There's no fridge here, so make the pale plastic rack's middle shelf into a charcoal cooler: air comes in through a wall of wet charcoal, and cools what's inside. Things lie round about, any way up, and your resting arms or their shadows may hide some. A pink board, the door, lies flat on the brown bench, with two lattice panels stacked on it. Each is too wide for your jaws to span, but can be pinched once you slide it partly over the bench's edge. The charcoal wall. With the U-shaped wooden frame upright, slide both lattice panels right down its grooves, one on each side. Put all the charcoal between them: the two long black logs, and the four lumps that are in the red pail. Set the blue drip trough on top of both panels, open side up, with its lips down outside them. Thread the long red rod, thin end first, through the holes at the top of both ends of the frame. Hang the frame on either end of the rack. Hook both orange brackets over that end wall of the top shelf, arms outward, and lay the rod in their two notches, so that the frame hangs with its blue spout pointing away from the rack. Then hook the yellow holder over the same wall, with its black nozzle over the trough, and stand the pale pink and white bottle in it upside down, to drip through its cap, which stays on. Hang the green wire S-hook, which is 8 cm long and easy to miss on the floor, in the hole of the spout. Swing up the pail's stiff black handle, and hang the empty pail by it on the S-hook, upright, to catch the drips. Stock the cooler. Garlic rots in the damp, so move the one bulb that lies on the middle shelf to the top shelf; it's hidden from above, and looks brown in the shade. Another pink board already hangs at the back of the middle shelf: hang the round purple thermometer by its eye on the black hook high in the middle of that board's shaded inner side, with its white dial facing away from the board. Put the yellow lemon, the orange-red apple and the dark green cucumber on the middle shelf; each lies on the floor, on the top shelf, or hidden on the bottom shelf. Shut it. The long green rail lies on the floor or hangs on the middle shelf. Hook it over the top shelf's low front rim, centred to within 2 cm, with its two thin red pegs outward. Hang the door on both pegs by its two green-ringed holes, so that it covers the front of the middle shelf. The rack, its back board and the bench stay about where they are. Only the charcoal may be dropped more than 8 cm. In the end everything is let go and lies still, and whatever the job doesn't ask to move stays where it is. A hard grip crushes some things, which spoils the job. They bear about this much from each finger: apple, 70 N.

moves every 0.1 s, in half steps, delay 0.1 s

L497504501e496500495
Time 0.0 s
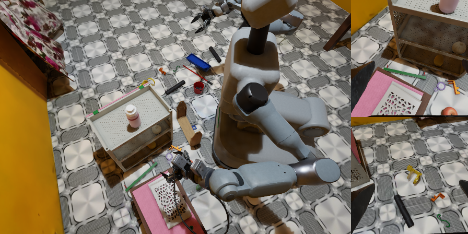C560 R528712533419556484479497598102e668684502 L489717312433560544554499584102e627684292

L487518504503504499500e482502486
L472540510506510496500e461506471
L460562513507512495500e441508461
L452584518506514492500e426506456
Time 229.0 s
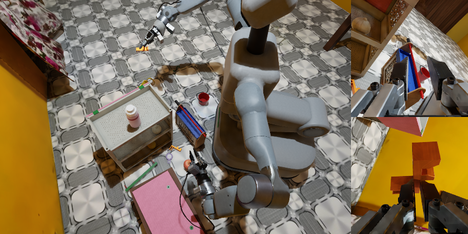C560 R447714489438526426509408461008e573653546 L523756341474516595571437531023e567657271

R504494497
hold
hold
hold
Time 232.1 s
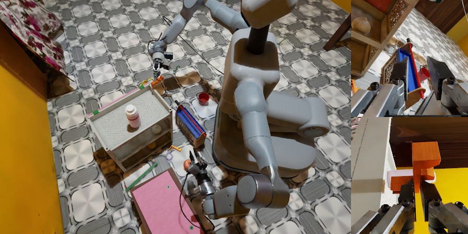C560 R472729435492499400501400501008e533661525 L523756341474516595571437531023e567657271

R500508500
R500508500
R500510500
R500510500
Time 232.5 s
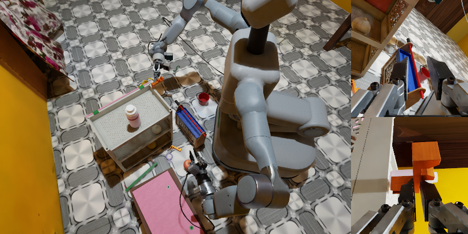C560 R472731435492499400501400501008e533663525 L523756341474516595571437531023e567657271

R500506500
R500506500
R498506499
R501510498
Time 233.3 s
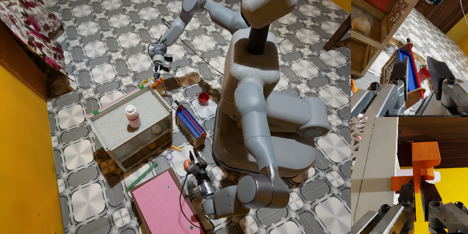C560 R471734435492499400502400501008e532665524 L523756341474516595571437531023e567657271

R502512501
R503512499e504514505
R503510499e506512505
R501508503
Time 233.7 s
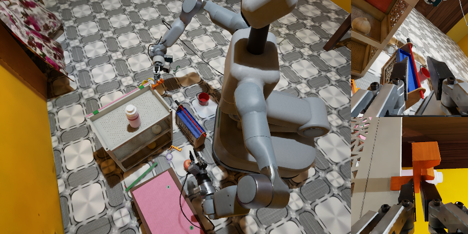C560 R472735435493499400502400501008e532667524 L523756341474516595571437531023e567657271

R501510503
R501512503
R501512503
R502510501
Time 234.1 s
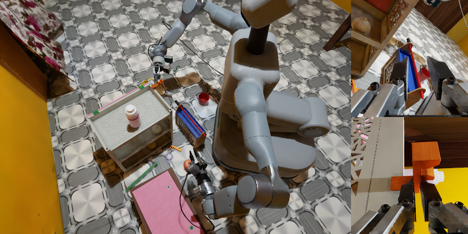C560 R471737435492499400502400501008e532668524 L523756341474516595571437531023e567657271

R502510501
R503512499
R503514499
R503512499
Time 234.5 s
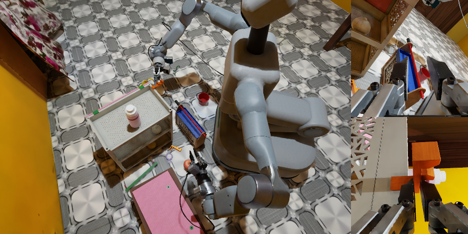C560 R471739435492499400502400501008e532669523 L523756341474516595571437531023e567657271

R502508501
R502506501
R502504501
R502504501
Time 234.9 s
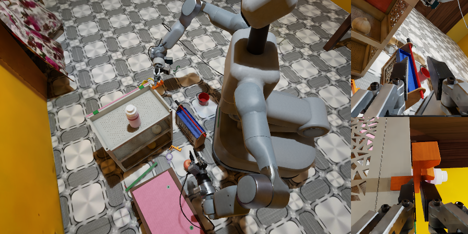C560 R471739435492499400502400501008e532670523 L523756341474516595571437531023e567657271

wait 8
R503500499500502500514
R503500499500502500514
R500498500498500499511
R498496499
hold
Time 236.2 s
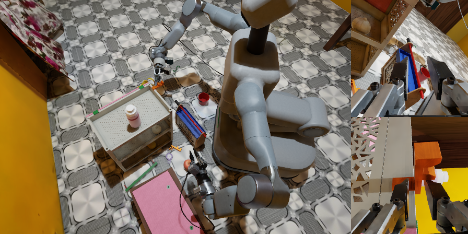C560 R472740435492499400502400501020e532670523 L523756341474516595571437531023e567657271

R496496498
R496496498
R499496511
R500496522
R498498530
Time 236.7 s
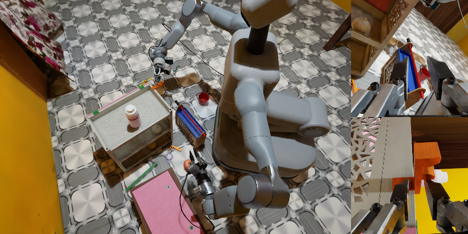C560 R473740438493499400502400501020e532670524 L523756341474516595571437531023e567657271

R497498532
R495498522
R497480532
R499462542
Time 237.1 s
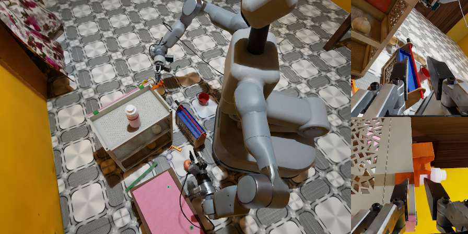C560 R473740442493499400501400501020e534669526 L523756341474516595571437531023e567657271

R494426533e535456533
R495402509e537440533
R495384497498502504506
R496384494498500504506
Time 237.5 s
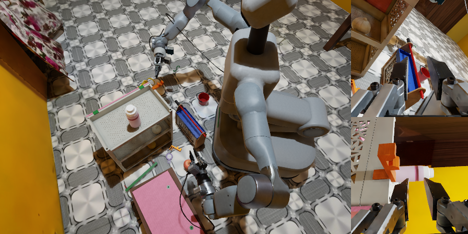C560 R473724447492500400501400500022e540661530 L523756341474516595571437531023e567657271

R499428497
R498472499
R498494499
R498494499
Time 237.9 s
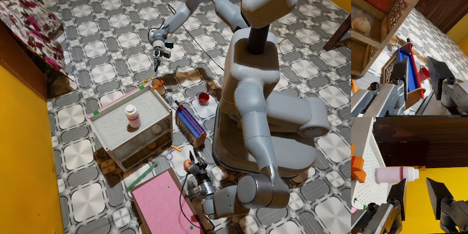C560 R473716446492499400502400501026e543655532 L523756341474516595571437531023e567657271

R498494499
R497494501
R497494501
R497494501
R497494501
R497494501
R497494501
R497494501
R498496499
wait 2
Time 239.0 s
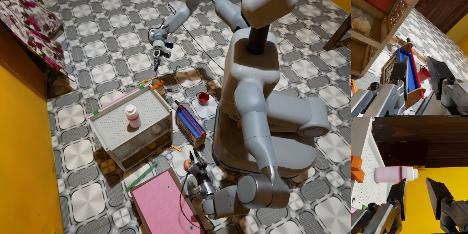C560 R473715446492499400502400501026e543655532 L523756341474516595571437531023e567657271

hold
R496498498e500502500
R489498495496504498500e498508499
R477496488490508497500e495520497
R469500482486512497500e490532497
R456498475482514495500e489542495
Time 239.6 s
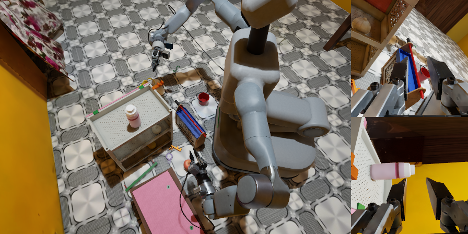C560 R467713444485491402500400509026e542659532 L523756341474516595571437531023e567657271

R447498475479518494500e488552494
R439498478475522492500e488560492
R432504483472524488500e491568491
R426508491470528485500e495576488
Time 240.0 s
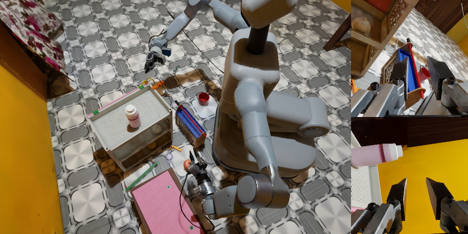C560 R455712440470477407497403525026e541669531 L523756341474516595571437531023e567657271

R420516502467532481500e500582487
R420526515464534477500e504588484
R419540531462536474500e509592482
R422558548459540470500e517594480
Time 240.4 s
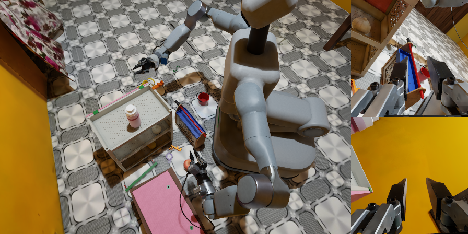C560 R438716444443462427492414551026e542686528 L523756341474516595571437531023e567657271

R428578562459540466500e524596479
R439598575458540463500e534594477
R452616590457542460500e541592476
R471638595457540458500e549590475
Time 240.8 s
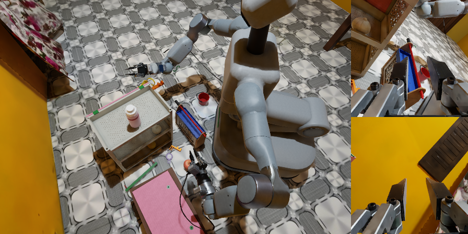C560 R424734460416464460491437577026e548704524 L523756341474516595571437531023e567657271

R491654601455540457500e554586474
R510668604455540457500e559580472
R530676599457538458500e564574472
R550680595458538458500e566566471
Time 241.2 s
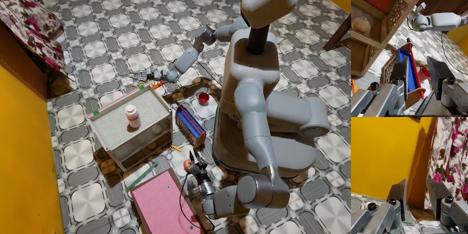C560 R424766481401486496500467595026e559719519 L523756341474516595571437531023e567657271

R569678589459536461500e567558474
R581672579460534464500e566552473
R590662571463532467500e565544475
R593644559467528472500e559536476
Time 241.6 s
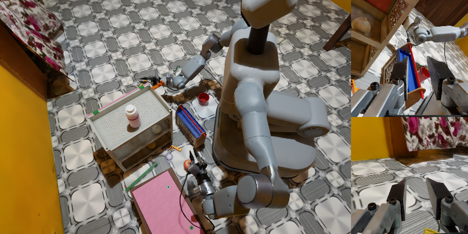C560 R438800498403515520520494598026e572730514 L523756341474516595571437531023e567657271

R592628549472526475500e556530479
R583606540477524479500e548524482
R571584527479518485500e538518483
R555562519486512488500e528512490
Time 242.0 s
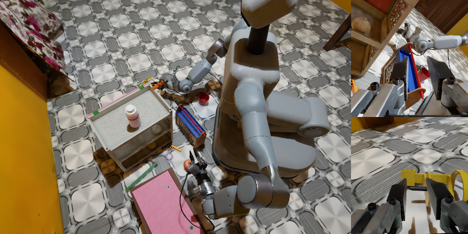C560 R456823507411534531536509593026e581735510 L523756341474516595571437531023e567657271

R534538513493508492500e517508493
R514516503e507504495
R504506500
R504506500
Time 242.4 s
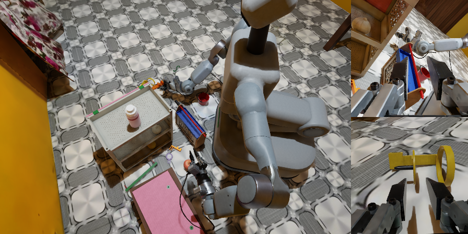C560 R458826508413537533538510592026e583736510 L523756341474516595571437531023e567657271

R504506497
R504504497
R504504500
R504504500
R503504499
R503504499
R504504500
R504504500
R504504500
R503504499
R503504499
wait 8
L496504503e496504500
L486512511499500497500e488508501
L469522520498496495500e479514501
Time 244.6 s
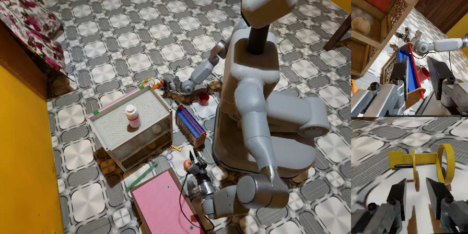C560 R459827508413537533538510592026e584736509 L521757342474517595571436531023e565658271

L458532530497492492500e470520502
L450542542497490489500e461524505
L444552552496490487500e453530508
L440562561492490485500e445534510
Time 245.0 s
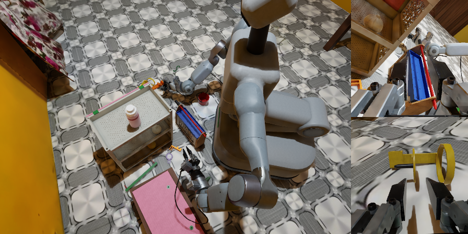C560 R459827508413537533538510592026e584736509 L509768351468524591562432540023e556664273

L443570567490490484500e441536515
L447576574488490480500e431536521
L452584577484492478500e424534526
L462586579481494479500e423534532
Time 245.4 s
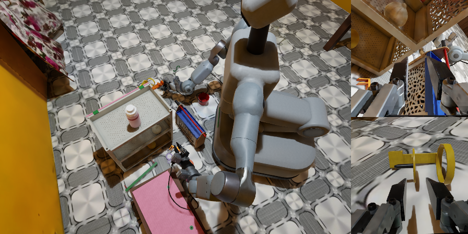C560 R459827508413537533538510592026e584736509 L497786365465540585548430553023e542671277

L475590579477496479500e420532538
L488590577472500479500e419530544
L499588572470502480500e418526550
L509586561467504481500e420522556
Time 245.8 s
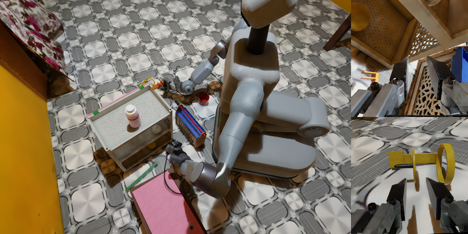C560 R459827508413537533538510592026e584736509 L494804377470559575538435566023e528676285

L519580550464508482500e422518561
L524572537462510487500e427512564
L526562524460512491500e430508567
L529554513460514491500e436504568
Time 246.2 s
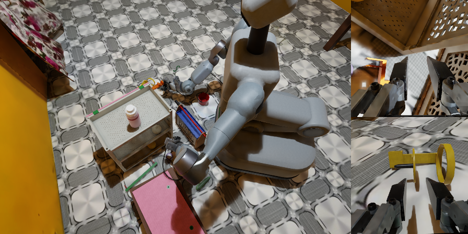C560 R459827508413537533539510592026e584736509 L498820384481581555536453581023e512679298

L524542501460514495500e442500569
L521532490461514498500e448498568
L519522485464516500500e454494564
L510514480467516503500e461494559
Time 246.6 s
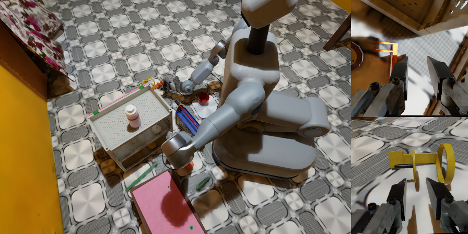C560 R459827508413537533539510592026e584736509 L502828382487594531543478587023e501680312

L506508479469514504500e468494553
L504502479474512502500e475492545
L500498482480510503500e481492537
L497496485485506503500e486494527
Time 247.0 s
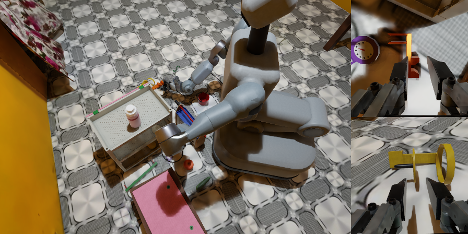C560 R459827508413537533539510592026e584736509 L501829377485598513551496586023e496679321

L502498492490504502500e492496516
Le497498505
L503498499
L503498499
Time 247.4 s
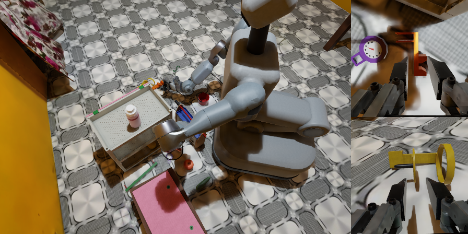C560 R459827508413537533539510592026e584736509 L501829376485598509552500585023e494678324

hold
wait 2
L500512500500500500508
L498524499500500500508
L499532502500500500506
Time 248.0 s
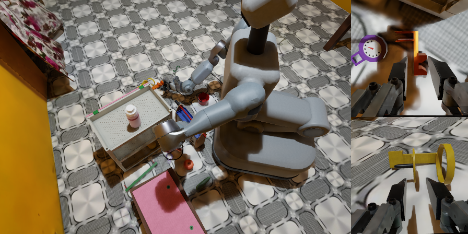C560 R459827508413537533539510592026e584736509 L502832375485599509553500585030e494680325

L496532503
L496524503
L495524502
L495528506
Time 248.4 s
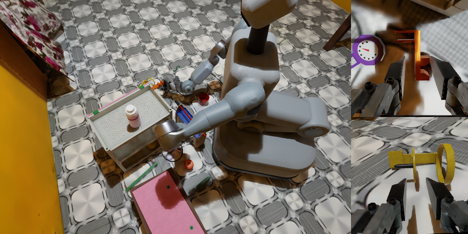C560 R459827508413537533539510592026e584736509 L501836376485599509553500585031e495684327

L495530504500498500500
L495526504
L495526504
L495528504
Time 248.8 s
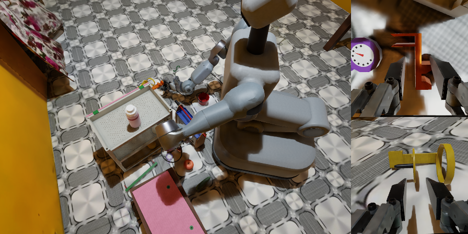C560 R459827508413537533539510592026e584736509 L501841376485599508552501585031e495687329

L496520503
L496510503
L498504504
L500502504503500499469
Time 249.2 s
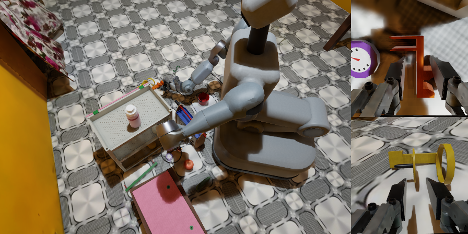C560 R459827508413537533539510592026e584736509 L500844376485599508552501585031e495689330

L501502503503500499469
L500500500500498500479
L498500499499498502492
L499502502500500500492
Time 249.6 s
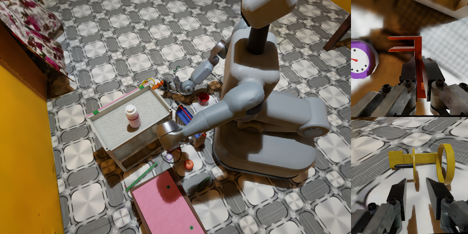C560 R459827508413537533539510592026e584736509 L500844376485598509552501586008e495689330

L503502504501500498492
L502484501
L499466502
L499440502
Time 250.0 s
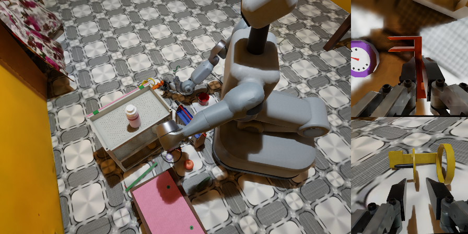C560 R459827508413537533539510592026e584736509 L500841377485598509552500586008e495687328

L502426501
L504452502
L503484504
L505500498
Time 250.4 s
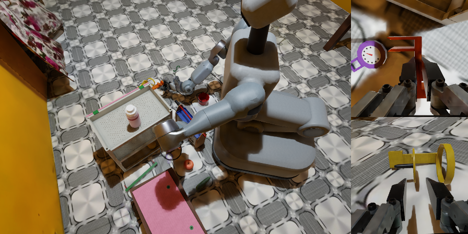C560 R459827508413537533539510592026e584736509 L500831377485598509552500585008e494680325

hold
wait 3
L504500500e503502495
L515498501506494496492e510502480
L530494507515486492492e519502458
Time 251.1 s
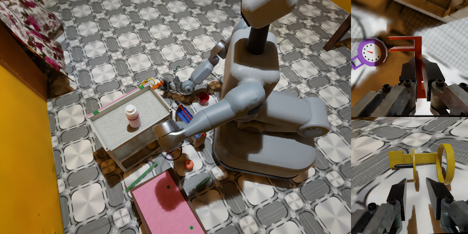C560 R459827508413537533539510592026e584736509 L501831377486598510551498586008e496680322

L541488508522480491492e531502439
L547478513528476490492e544502423
L549466518535472489492e557500410
L538450522540466491492e573494400
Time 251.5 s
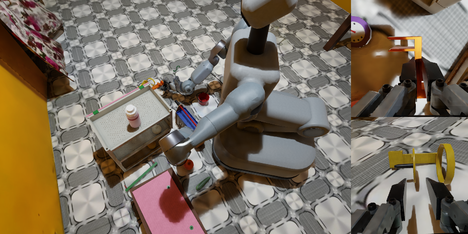C560 R459827508413537533539510592026e584736509 L510827379490595528534477591008e505679308

L529434517540462496492e589490397
L512416515543460499492e602482397
L497398510546460506492e615472402
L475382496545458514492e627464410
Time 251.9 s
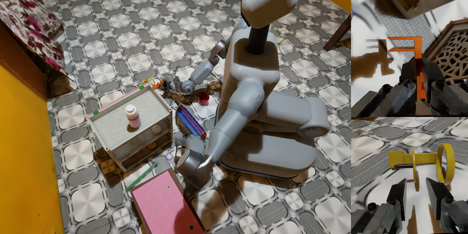C560 R459827508413537533539510592026e584736509 L512810381477582552509448585008e525675288

L465368480543458517492e637454422
L454354467539460524492e643446436
L449344451534460531492e645438453
L451334441527464534492e642430469
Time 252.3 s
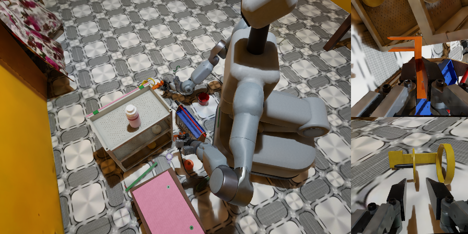C560 R459827508413537533539510592026e584736509 L502780374447559561497426568008e554665274

L459332434522468536492e641426484
L464332434518472540492e632428500
L476338436511476539492e619430514
L487348442508480538492e605430522
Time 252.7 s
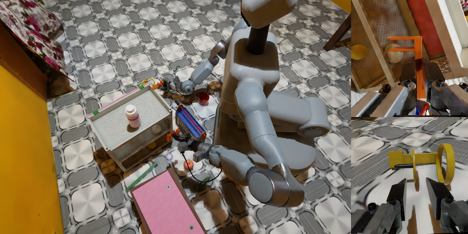C560 R459827508413537533539510592026e584736509 L494746360422533553505419558008e580650272

L495362453502486535492e589438528
L501384462501490530492e575446529
L505404473499492524492e558456527
L505430482498494517492e540468523
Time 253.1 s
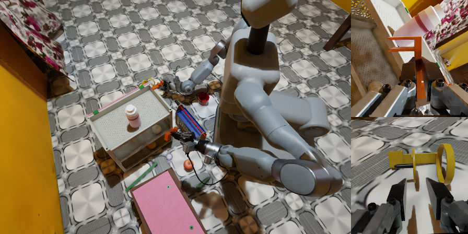C560 R459827508413537533539510592026e584736509 L494722351412514546518421558008e596640277

L504458493499498511492e522482514
L501482498e507494504
L499496502
hold
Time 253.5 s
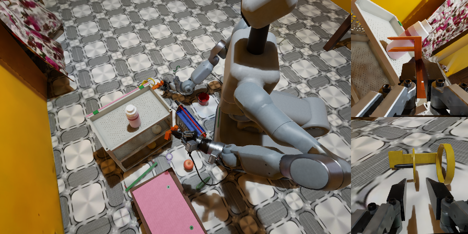C560 R459827508413537533539510592026e584736509 L494717350411510545521422559008e600636279

hold
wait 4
L499500506e491502495
L494506526508504497492e467512485
L487514552517510493492e435528474
